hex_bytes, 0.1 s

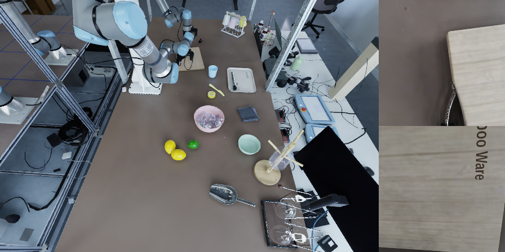R -116 979 1353, -36 93 9, 6 12 -99, 0. L -23 982 1664, 0 100 -1, -1 -1 -100, 8. Camera 1002, 0 82 58, 100 0 0

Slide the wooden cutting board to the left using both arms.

80E7CC801800800800FFF8087D08017FB8027DBFFE
